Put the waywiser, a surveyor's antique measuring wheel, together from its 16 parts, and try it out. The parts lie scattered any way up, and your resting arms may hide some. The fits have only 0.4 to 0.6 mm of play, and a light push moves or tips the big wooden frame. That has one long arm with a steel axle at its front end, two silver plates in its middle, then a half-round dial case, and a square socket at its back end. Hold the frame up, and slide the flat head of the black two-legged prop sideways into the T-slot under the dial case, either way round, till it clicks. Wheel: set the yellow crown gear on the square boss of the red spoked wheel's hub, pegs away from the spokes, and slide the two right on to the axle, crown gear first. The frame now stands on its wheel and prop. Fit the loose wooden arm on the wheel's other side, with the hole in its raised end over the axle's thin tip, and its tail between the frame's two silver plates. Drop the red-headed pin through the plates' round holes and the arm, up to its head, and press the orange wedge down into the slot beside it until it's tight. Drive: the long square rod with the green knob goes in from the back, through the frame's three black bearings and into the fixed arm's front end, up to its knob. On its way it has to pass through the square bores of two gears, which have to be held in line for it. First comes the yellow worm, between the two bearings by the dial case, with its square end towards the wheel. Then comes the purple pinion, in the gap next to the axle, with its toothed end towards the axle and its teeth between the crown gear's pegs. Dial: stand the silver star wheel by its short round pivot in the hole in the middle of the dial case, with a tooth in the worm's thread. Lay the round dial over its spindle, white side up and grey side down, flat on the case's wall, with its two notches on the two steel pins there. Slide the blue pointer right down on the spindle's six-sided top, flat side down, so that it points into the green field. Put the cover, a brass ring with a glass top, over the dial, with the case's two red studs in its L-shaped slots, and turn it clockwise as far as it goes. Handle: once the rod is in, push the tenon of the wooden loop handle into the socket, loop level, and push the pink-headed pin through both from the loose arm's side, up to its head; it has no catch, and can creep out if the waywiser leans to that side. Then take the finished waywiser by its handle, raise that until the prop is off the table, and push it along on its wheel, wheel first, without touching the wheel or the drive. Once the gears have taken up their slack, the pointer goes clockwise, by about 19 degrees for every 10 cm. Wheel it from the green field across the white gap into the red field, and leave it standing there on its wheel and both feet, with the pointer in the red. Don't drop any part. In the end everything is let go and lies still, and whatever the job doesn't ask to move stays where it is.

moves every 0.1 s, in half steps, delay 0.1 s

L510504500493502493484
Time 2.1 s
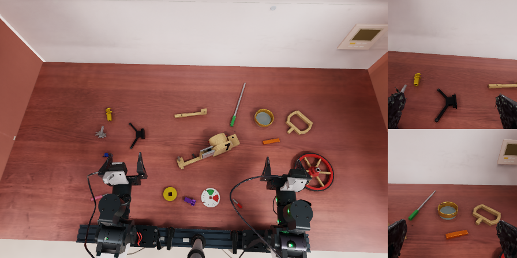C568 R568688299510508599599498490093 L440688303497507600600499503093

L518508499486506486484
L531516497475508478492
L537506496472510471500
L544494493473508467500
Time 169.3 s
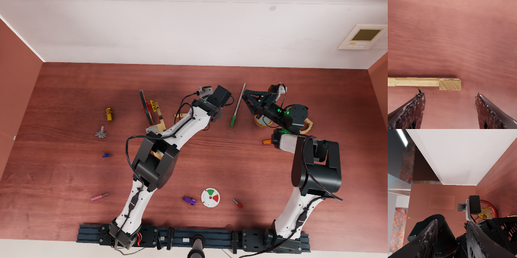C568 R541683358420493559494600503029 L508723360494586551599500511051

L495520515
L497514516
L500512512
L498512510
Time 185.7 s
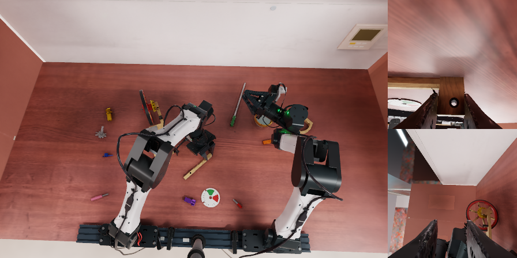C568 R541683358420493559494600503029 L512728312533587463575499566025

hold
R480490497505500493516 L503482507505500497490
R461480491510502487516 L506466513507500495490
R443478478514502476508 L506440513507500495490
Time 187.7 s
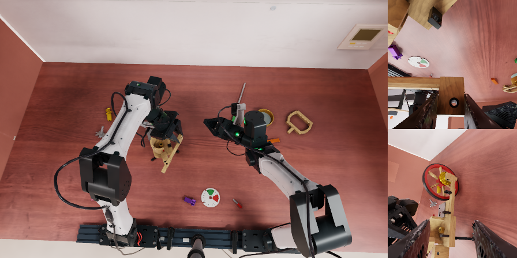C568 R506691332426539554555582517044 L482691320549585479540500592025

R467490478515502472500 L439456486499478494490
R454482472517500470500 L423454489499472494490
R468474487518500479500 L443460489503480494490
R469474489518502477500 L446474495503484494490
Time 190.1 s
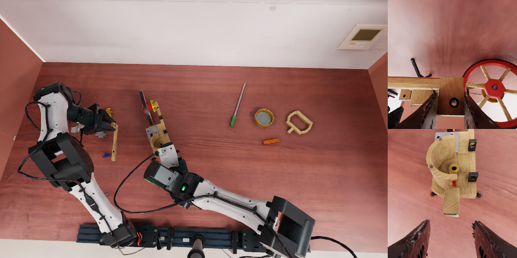C568 R471706299475576560594505533044 L421704339558581505490500600025

R489510508508508489500 L544508574498474489490
R487494506509506497500 L557504572496474487490
R487484508508506503500 L556500564494474485490
R485482506505504505500 L545496548494476487490
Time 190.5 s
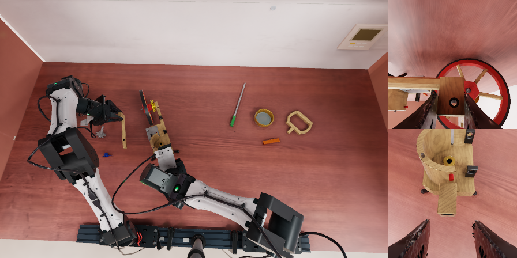C568 R472710300481577561595498532044 L428707352559580512480500598025

R483482503505504505500 L539506531492480487490
R483482503505504505500 L536512518492484489490
R488488502 L535520508489488490490
R496496501 L531522497487492490490
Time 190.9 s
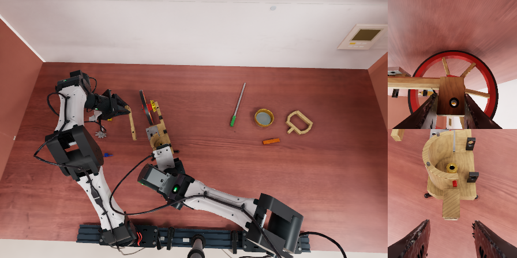C568 R470707300480575563595499531044 L431707357560578517472500596025

L528526490487496492490
L524526492491496492490
L526526492493498493490
L526524490491498492490
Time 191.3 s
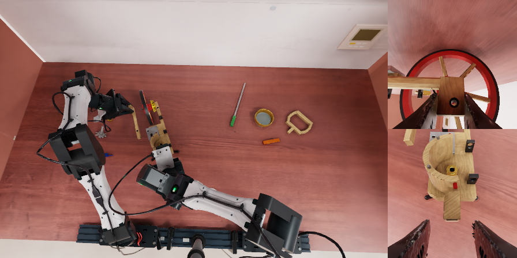C568 R470707300481575564595499530044 L434710359561577517470503595025

L526522490493500495490
L524524492493500495490
L522522489493500495490
L516520487493498495490
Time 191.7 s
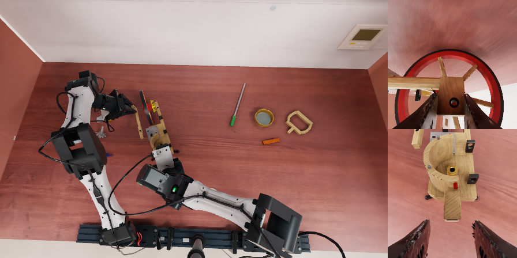C568 R470707300481575564595499530044 L436711359561577517470503595025

L514516486493498495490
L512512486493500495490
L512508488495500495490
L510508487495500495490
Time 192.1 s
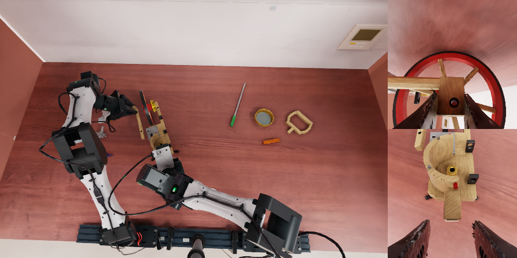C568 R470707300481575564595499530044 L437712359562577516470504595025

L510508489495500495490
L507502495
L505500497
L503502496
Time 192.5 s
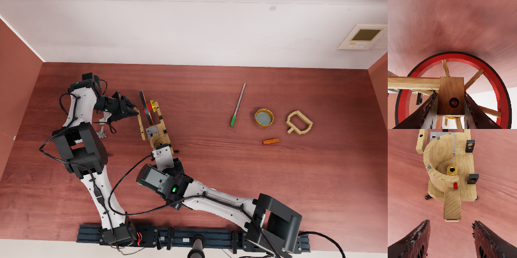C568 R470707300481575564595499530044 L438713358563576515470506595025

hold
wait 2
R506516511496500499500
R511530518
R511530518494498501500
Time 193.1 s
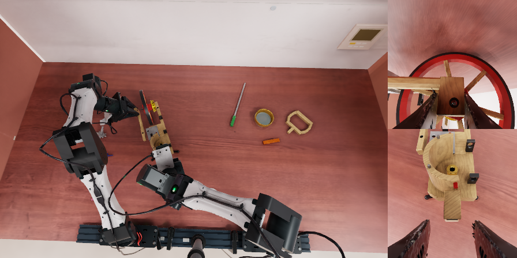C568 R470708301481575563595499530044 L438714358563576514470507595025

R509532522494498501500
R507536519494496499500
R503540517494496497500
R504534513494496497500
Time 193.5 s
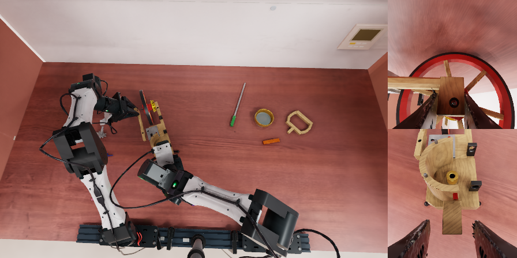C568 R469711304479575563595501530044 L438714358563576514470507595025

R502526512
R500518514500496500500
R495516515
R495516515
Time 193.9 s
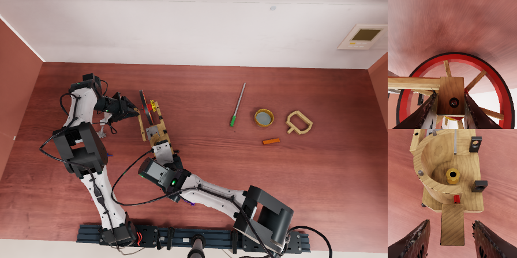C568 R468713305479575562595501531044 L438714358563576514470507595025

R497516516
R497508516
R498500512
R498496510
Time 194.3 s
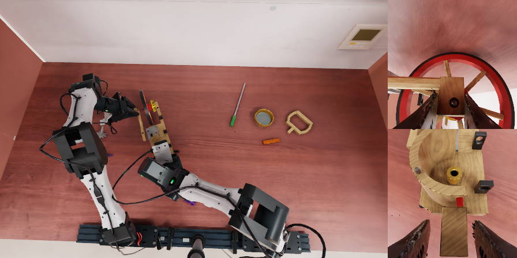C568 R468716306480576562595499531045 L438714358563576514470507595025

R498496510
R498498510
R500498510
R501498508
hold
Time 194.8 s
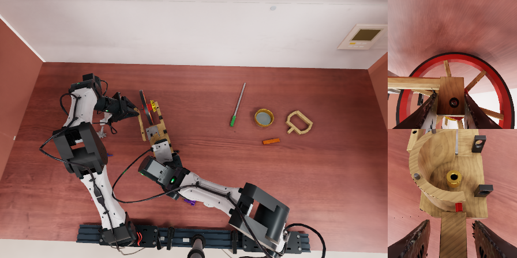C568 R468716308479575562595500531045 L438714358563576514470507595025

hold
hold
R500500500502500500460
R500500500502502500460
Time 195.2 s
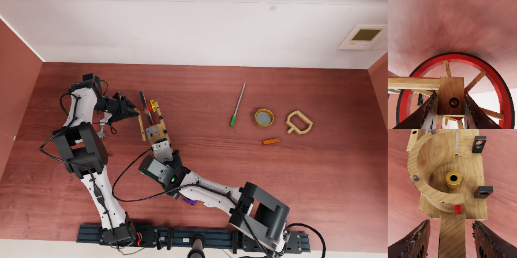C568 R467716308478575562595501532033 L438714358563576514470507595025

R502500498500502498478
R502500498500500498480
R502500498500500500480
R500500498500500500480
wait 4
L502498502
L504500503500498502490
L503500505500496502490
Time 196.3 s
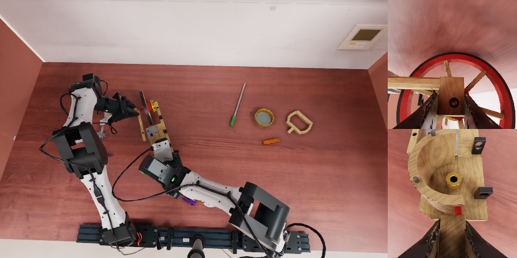C568 R467716308478575562595501532020 L438714358563576515470507595025

L504500503499494504490
L506496501
L506490501
L506484503
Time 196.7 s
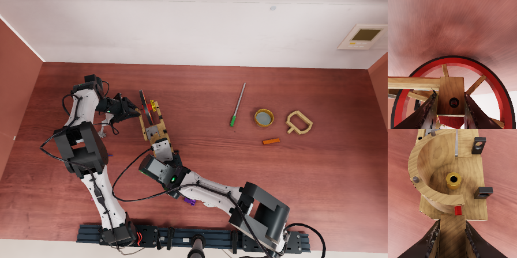C568 R467716308478575562595501532020 L439716358563576515468508594025

L505484505
L503484505
L503482505
L503482505
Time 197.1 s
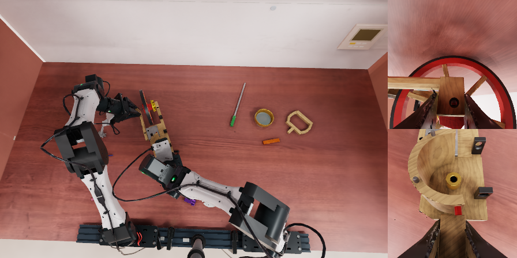C568 R468716308478575562595501532020 L439716358563576515467509594025

L503482505
L503482505
L503484505
L502488502
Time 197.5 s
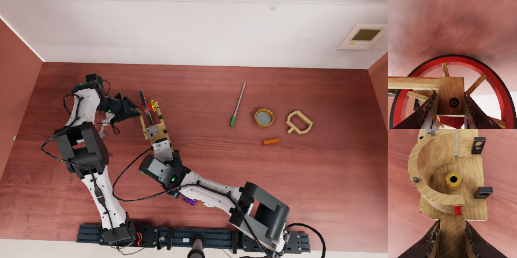C568 R468716308479575562595501532020 L440715359561577515467507594025

L500492502
L500492502
L500494500
hold
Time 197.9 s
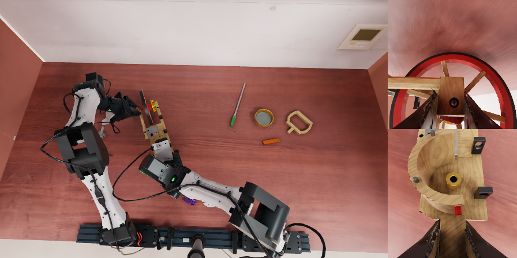C568 R468716308479575562595501532020 L440714359561578516467506594025

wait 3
L498500500
L496502501
L498504502
L500506502
L504506501
L508506501
L510506500498502502490
L510506500495500505490
L508506501
L508506501
L508504501
